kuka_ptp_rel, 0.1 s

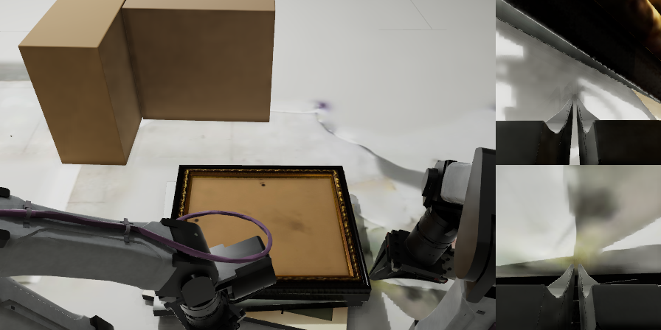R joints -15 85 42 -49 -10 85, 212 -221 17, 0 18 -98, -98 18 3, 3. L joints -67 69 33 -47 -12 -107, 79 50 19, 24 -2 -97, 63 -76 17, 4. Camera -241 7 698, 73 1 -68, 3 -100 1

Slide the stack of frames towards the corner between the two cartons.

R: PTP_REL {A1 2.05, A2 0.07, A3 -0.14, A4 0.58, A5 -0.04, A6 2.05}
R: GRIP(2.1)
L: PTP_REL {A1 2.39, A2 1.02, A3 0.73, A4 0.60, A5 0.65, A6 0.18}
L: GRIP(3.0)
